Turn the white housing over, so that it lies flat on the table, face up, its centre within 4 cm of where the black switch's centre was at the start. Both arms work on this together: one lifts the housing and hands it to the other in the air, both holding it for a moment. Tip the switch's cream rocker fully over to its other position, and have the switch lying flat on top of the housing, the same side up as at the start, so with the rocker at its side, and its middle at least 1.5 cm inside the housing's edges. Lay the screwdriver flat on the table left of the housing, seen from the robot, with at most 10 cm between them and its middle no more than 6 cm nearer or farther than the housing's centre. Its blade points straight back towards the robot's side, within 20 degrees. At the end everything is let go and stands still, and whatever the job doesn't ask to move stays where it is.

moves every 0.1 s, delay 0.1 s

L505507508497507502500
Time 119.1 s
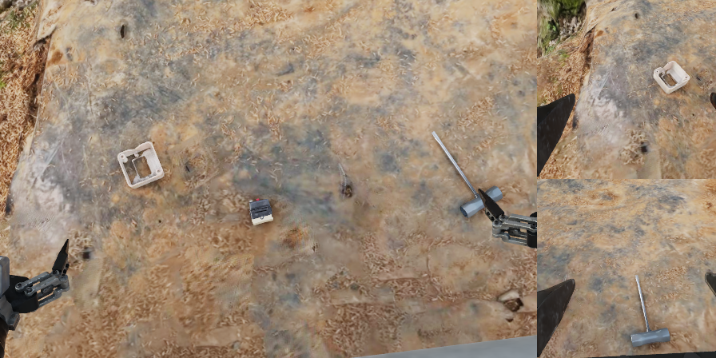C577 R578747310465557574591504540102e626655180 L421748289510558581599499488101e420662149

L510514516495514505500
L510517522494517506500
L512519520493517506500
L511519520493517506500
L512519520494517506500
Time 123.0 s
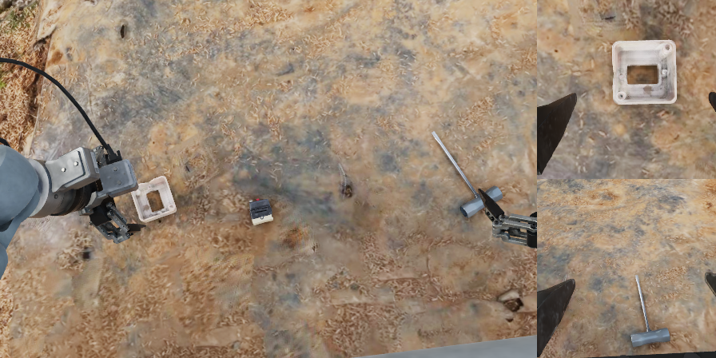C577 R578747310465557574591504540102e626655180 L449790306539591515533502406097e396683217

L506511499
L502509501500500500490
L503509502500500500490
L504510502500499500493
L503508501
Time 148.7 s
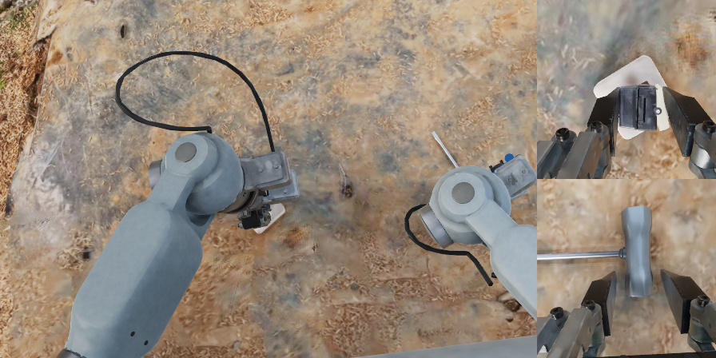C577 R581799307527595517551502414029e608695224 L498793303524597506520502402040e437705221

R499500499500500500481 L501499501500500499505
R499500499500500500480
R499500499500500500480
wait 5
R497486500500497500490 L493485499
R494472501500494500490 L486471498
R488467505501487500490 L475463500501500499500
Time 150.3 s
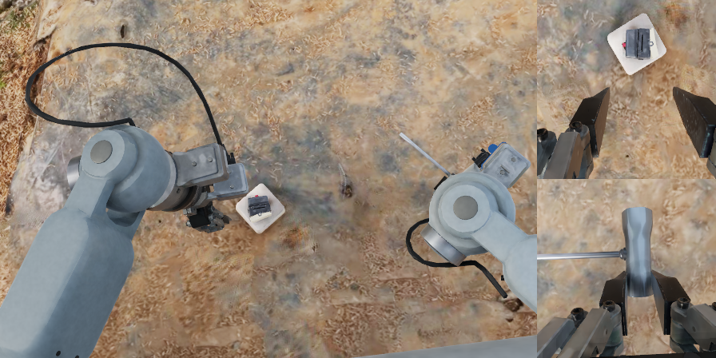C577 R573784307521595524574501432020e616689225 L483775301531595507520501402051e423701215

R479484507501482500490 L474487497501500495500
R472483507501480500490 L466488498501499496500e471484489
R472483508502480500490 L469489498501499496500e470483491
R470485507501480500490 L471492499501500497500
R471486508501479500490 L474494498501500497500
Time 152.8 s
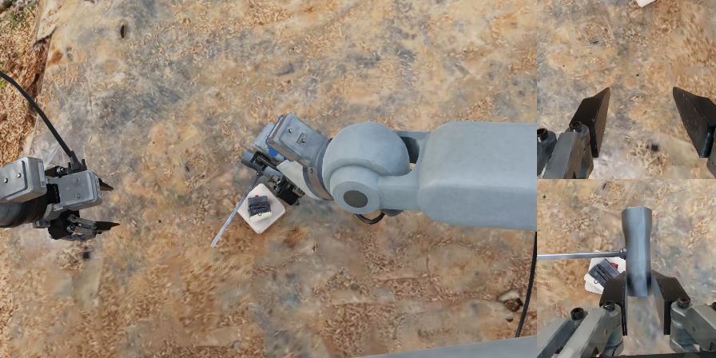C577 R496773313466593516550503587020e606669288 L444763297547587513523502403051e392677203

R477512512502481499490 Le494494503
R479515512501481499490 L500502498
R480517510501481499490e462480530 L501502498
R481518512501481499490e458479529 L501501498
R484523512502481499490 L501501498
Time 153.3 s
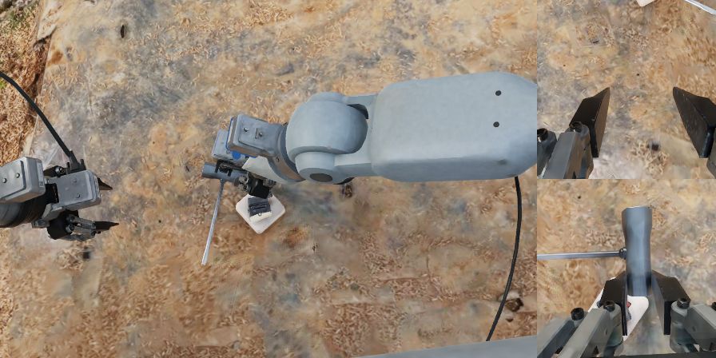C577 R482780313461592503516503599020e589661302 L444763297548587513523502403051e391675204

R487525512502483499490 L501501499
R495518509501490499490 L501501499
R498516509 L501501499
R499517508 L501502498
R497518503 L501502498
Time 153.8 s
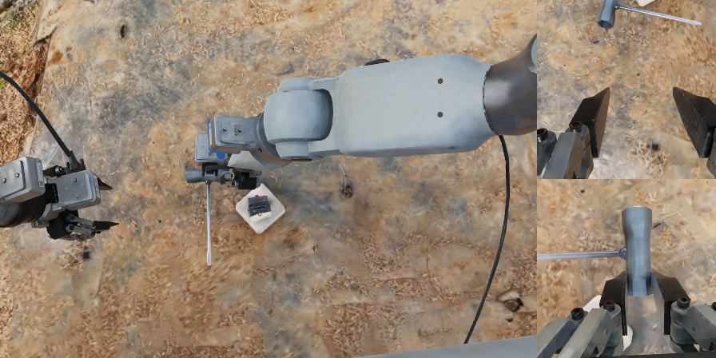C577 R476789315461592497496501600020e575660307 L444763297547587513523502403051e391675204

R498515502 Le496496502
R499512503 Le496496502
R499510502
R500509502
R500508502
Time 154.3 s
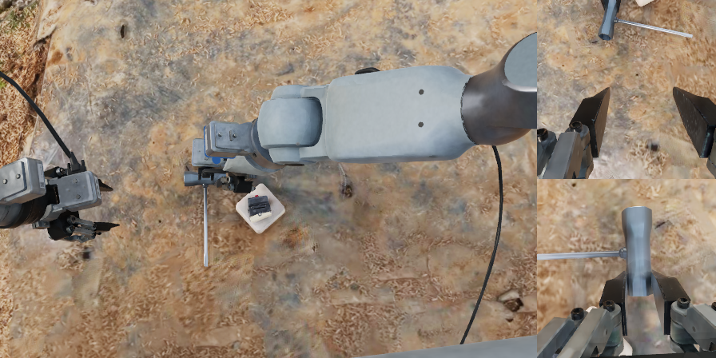C577 R475795315461592497496501600020e571664305 L444763297548587513523502403051e390674204

R500508503
R499508502
R500505502
R501502502
R501500502
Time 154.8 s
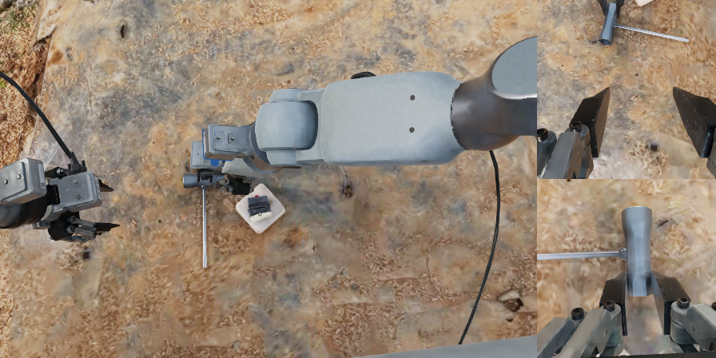C577 R474799316461592497496501600020e569666304 L444763296548587513523502403051e390674204

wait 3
R500500501500501500526
R500500501500501500526
R500500501500500500523
R500500501500500500508
hold
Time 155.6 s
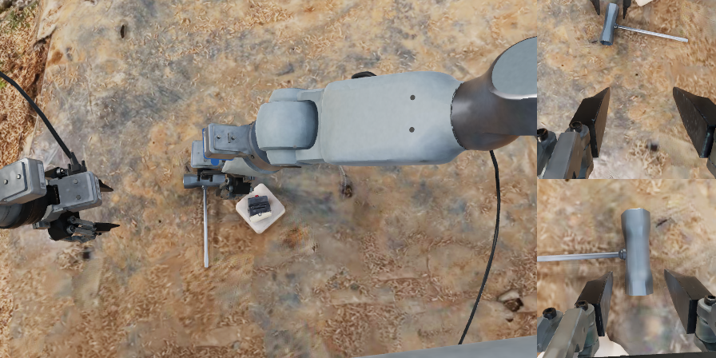C577 R474799316461592497496501600044e569666304 L444763296548587513523502403051e390674204

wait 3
R506488501
R511475501
R515462503
R515455501
R517454501
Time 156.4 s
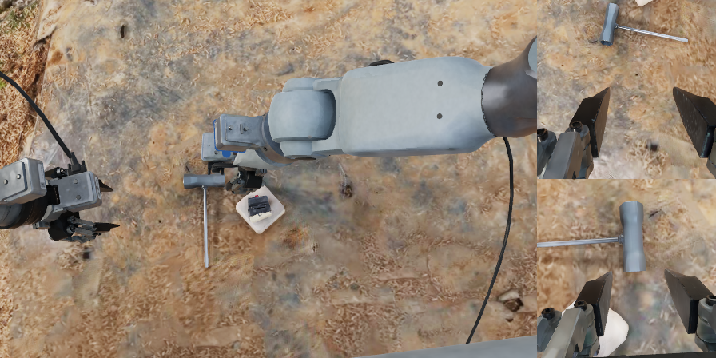C577 R480789317462593497497501600045e577659306 L444763296548587513523502403051e390674204

R519454501
R520455502
R522456502
R512472501
R503488499e503488502
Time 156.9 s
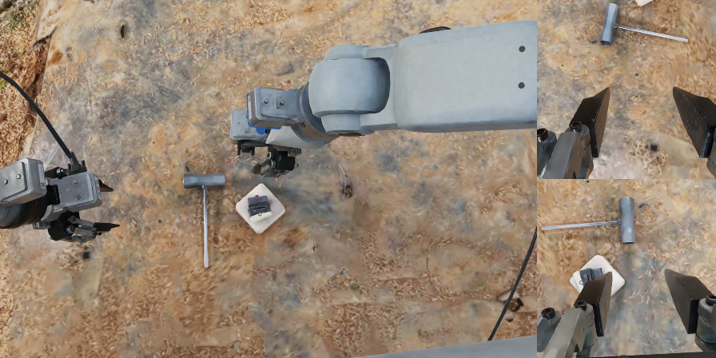C577 R490769319462592498497501600045e591646308 L444763296548587513523502403051e390674204

R498498497e497495503
hold
hold
hold
hold
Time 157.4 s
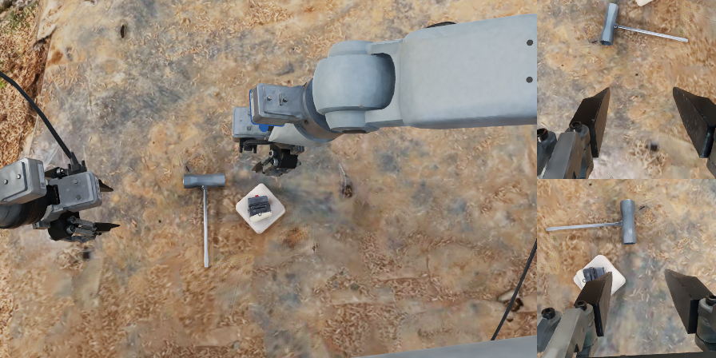C577 R490767318461592497497502600045e592643309 L444763296548587513523502403051e390674204

hold
hold
hold
hold
hold
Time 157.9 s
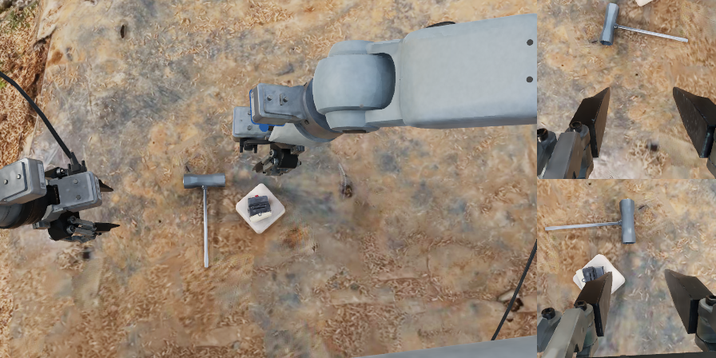C577 R490767318462592497497501600045e592643309 L444763296548587513523502403051e390674204

hold
hold
hold
hold
hold
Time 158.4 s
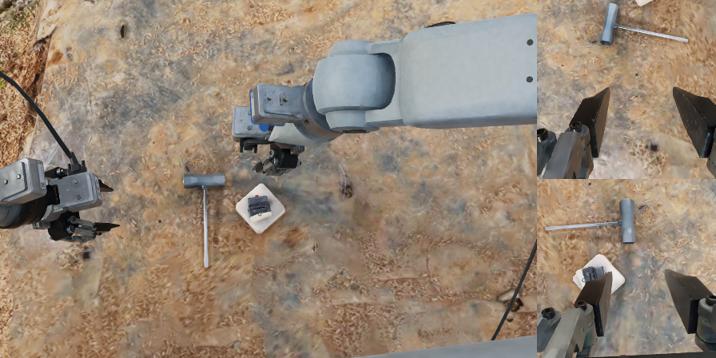C577 R490767318462592497497501600045e592643309 L444763296548587513523502403051e390674204

done
